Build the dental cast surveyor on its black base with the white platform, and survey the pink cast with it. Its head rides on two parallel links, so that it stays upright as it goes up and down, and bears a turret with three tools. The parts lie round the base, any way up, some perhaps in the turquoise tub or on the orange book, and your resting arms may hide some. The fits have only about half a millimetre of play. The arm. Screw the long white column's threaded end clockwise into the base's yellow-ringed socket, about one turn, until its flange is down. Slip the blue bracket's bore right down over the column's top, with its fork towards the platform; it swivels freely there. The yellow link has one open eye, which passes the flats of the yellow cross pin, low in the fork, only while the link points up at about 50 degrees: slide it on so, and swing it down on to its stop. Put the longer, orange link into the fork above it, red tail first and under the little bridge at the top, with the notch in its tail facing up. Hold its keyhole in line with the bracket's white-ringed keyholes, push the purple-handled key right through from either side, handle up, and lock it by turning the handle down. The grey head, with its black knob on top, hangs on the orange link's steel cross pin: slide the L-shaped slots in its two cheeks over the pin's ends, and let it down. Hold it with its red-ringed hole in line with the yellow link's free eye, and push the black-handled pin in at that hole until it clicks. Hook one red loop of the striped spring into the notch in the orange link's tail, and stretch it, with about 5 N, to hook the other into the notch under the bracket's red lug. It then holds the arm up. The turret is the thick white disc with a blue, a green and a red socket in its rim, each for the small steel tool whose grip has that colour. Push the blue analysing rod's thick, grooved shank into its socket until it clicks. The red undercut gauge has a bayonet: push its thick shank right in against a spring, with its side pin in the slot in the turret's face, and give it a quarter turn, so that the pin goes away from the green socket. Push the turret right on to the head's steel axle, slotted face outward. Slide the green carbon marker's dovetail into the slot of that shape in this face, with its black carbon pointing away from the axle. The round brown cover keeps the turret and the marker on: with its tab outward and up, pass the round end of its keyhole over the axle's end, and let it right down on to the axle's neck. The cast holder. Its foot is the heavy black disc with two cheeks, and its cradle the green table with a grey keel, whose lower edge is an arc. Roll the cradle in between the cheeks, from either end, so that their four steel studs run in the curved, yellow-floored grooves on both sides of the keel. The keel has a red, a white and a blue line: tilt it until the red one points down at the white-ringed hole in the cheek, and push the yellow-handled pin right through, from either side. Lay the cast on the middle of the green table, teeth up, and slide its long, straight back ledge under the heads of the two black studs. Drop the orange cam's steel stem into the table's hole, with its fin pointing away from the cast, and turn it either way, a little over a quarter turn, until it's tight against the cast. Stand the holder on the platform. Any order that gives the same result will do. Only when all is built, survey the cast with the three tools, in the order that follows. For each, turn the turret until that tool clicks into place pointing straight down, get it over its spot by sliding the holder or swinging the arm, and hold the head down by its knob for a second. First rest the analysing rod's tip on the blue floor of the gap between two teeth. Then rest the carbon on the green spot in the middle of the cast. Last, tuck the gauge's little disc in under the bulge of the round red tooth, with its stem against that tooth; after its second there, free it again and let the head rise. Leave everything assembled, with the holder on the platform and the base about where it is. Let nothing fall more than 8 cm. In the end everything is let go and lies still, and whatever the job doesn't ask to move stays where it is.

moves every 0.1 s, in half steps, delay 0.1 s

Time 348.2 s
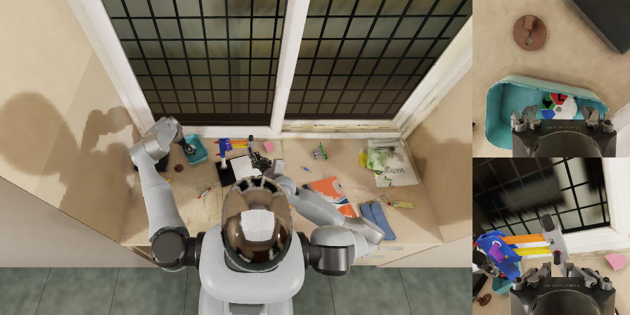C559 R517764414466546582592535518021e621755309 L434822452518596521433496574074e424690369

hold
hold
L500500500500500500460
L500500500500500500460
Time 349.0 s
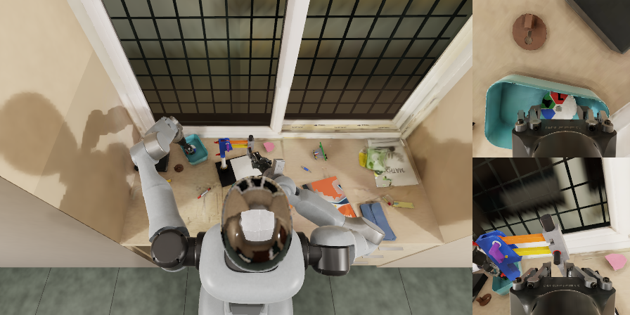C559 R517764414466546582592535518021e621755309 L434822452518596521433496574060e424689369

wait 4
R519508501500498497500 L500470500
R536516501 L500440500
R539518503 L496436502
R548522502500494497500 L495444497
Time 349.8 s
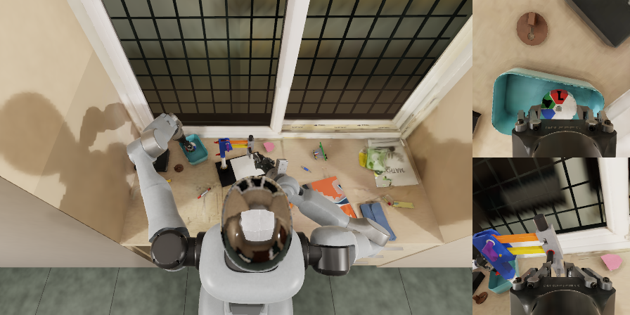C559 R521766414466547582592533519021e625751307 L435815453519596522433496574060e424684368

R564524503499490494500 L495446489
R576528507499492492500 L495440497
R571526506500488490500e548448463 L494466498
R573526504500486490500e545444463 L495492494
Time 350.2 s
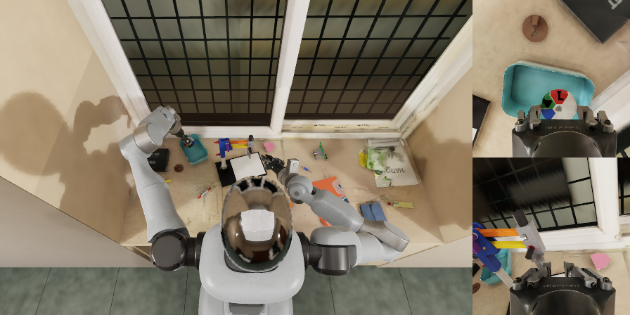C559 R531770414461548579591531527021e635742301 L435803453519596522433496574060e422675366

R581526506498486489500 L494504491
R554520503499492492500 L493502495
R554518506499492492500 L494500498
R558520501499484492500 L494500498
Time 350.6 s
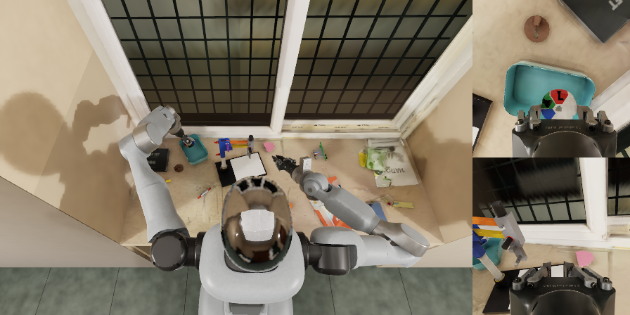C559 R543774415457551575590526535021e643731296 L435803452519596521433497574060e422674366

R585526508499484487500 L494500498
R558518508501490491500 L493500500
R554518506500490490505 L493500500
R558520501500484490505 L494500498
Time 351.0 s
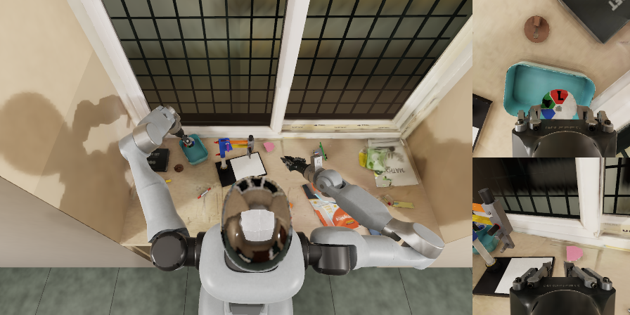C559 R553777415452554570587520545021e647721293 L435803452519596521433497574060e422674366

R582526508499482487500 L495502497
R556520507499490492500 L494502498
R558520508499490492500 L496500499
R558526501500482490500 L496500499
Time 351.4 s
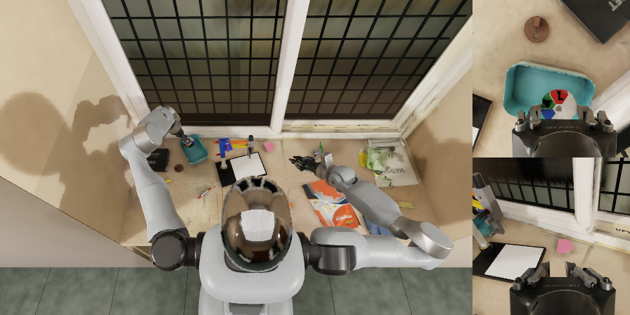C559 R564781415448557564583515555025e649715292 L435803452519596521433497574060e422674366

R582532508499482487500 L496500499
R551520507499490492500 L496500499
R552520509499490492500 L496500499
R555528505498480489500 L496500499
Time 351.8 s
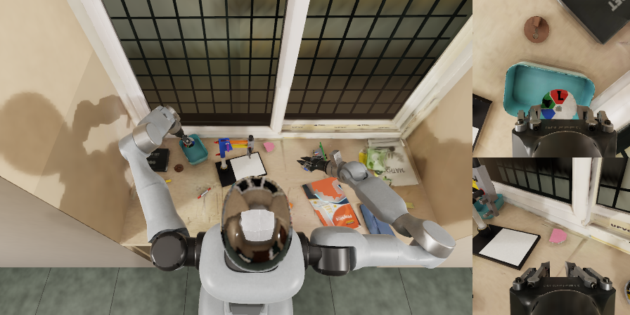C559 R575785415445561557576509564025e649714293 L435803452519596521433497574060e422674366

R575536511499480487500 L496500499
R545522509500490493500
R539530507499492494500e492526511
R540542506499482492500e486536520
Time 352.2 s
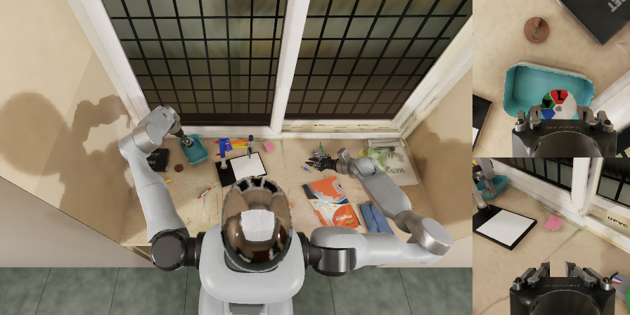C559 R585791415443565550568504573025e649715296 L434803452519596521433497574060e422674366

R556554510500482490500
R538532512499492494500
R519540508500496497500
R504548508500494497500
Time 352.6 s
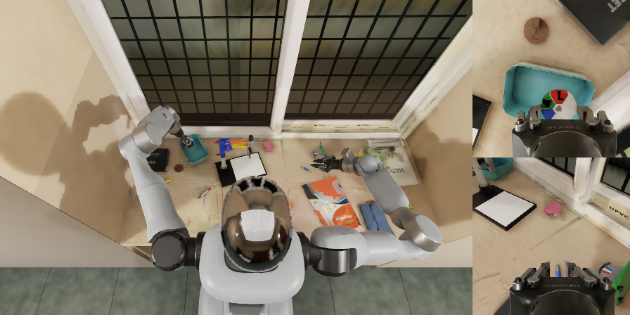C559 R593799417442569544561500579025e646721300 L434803452519596521433497574060e422674366

R504556505497494498500
R503540507
R501534506
R496530502
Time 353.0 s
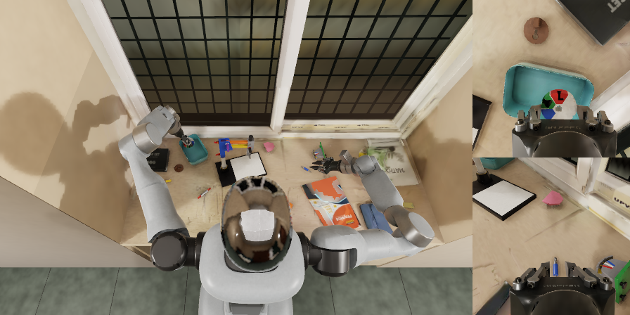C559 R594807418442570542559500581025e644725303 L434803452518596521433497574060e422674366

R493524503
R494520501
R494518501
R494516501
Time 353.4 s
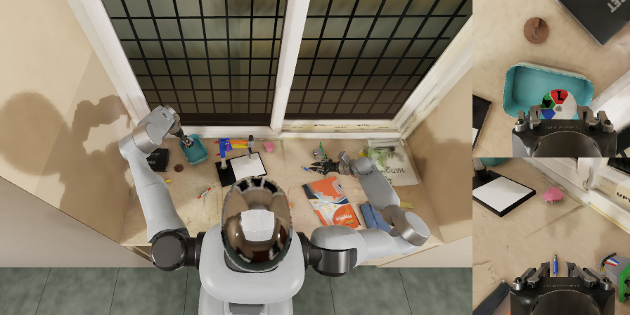C559 R594811418442570542558500581025e643728305 L434803452518596521433497574060e422674366

R494518501
R496518502
R497514500
R497508500
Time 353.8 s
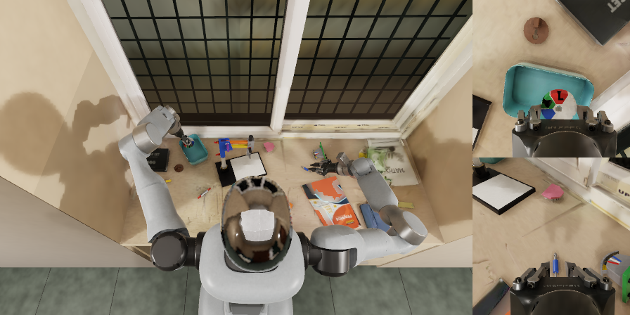C559 R593814419442570542558500581025e642729305 L434803452518596521433497574060e422674366

R497504500
R496504499
R497504500
R496504499
R497502498
R497502498
R496502499
R498504499
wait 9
R496506502
R492512501
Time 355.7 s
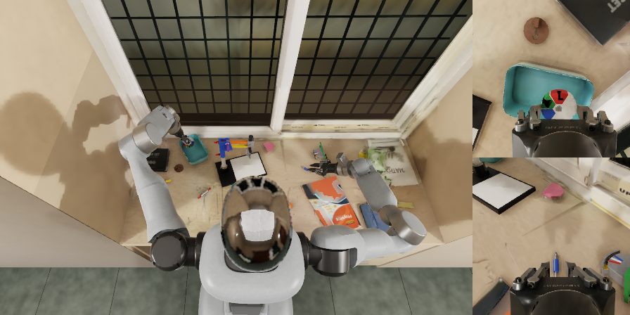C559 R593815419442570541558500581025e641730306 L434803452518596521433497574060e422674366

R491516503
R492516501
R493516503
R495514504
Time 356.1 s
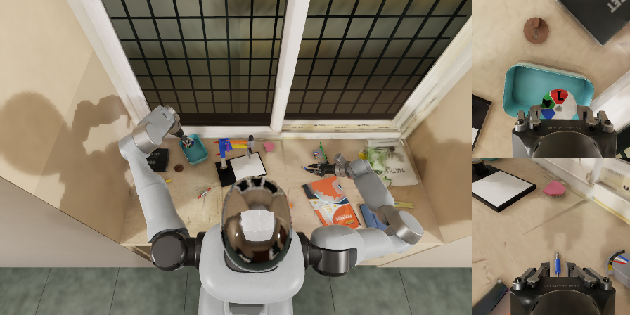C559 R591817419442570541558500581025e641731307 L434803452518596521433497574060e422674366

R498510503
R498508503
R497510505
R494510505
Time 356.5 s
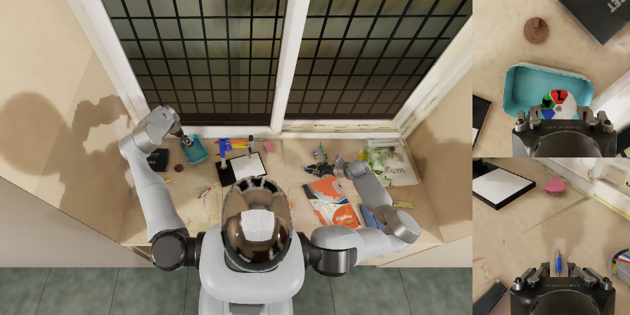C559 R590820419442570541558501581025e639733308 L434803452518596521433497574060e422674366

R495506507
R498504506
R499502504
hold
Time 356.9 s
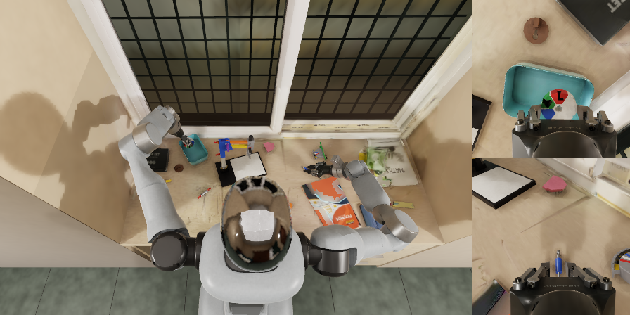C559 R589822420442570541558501581025e639734308 L434803452518596521433497574060e422674366

hold
hold
R500498503501500498475
R500498500501500498475
R498498499500500500485
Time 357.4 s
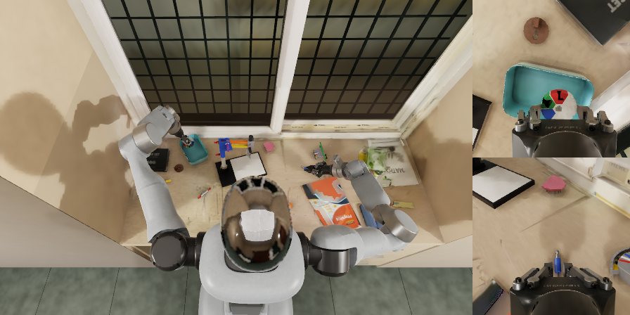C559 R589822420442570542558500581013e639734309 L434803452518596521433497574060e422674366

R501498498500500500491
R503500500500500500491
R501500498500500500491
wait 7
R503470500 L514498480
R502442501 L529496459
R493424495499500502491 L542496439501502498490
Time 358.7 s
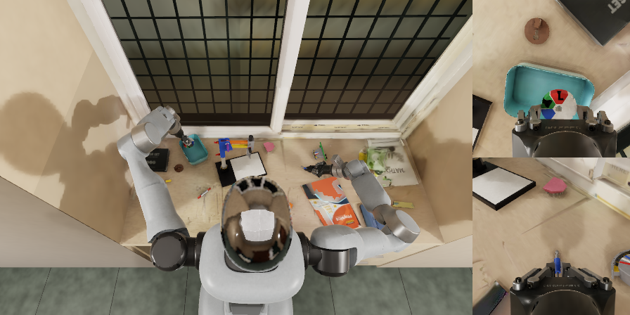C559 R589819420442570542559500581010e640732308 L435803450518596522433495574060e421672365

R482424487497498505491 L544498430
R478434482497496505491 L540498435500504497490
R469446474493498507491 L542498437502506497490
R459454461486498510491 L542498437504506498490
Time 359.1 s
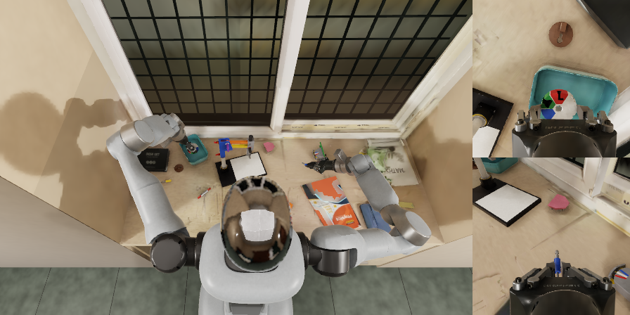C559 R587805417440570539558505581010e643726304 L442801439519595524434494575060e418663361

R452458454486496510491 L546498430501506498490
R469472471493498507491e504498488 L534498451
R466478469490498508491e501502488 L532496454502504497490
R454480458486498510491 L536494452505504496490
